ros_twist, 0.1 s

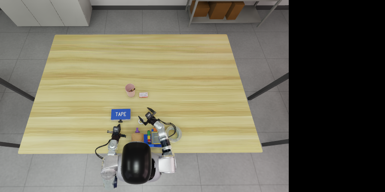R 336 -24 63, 69 64 -33, -70 71 -8, 84. L 242 148 63, 90 -10 -43, 11 99 0, 0. Camera 14 -26 1101, 40 0 -92, 0 -100 0

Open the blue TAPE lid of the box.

right_twist: {linear: {x: 0.000, y: 0.000, z: 0.000}, angular: {x: 0.00, y: 0.00, z: 0.00}}
right_gripper: {position: 0.084}
left_twist: {linear: {x: 0.006, y: -0.009, z: -0.036}, angular: {x: 0.01, y: 0.09, z: -0.01}}
left_gripper: {position: 0.000}
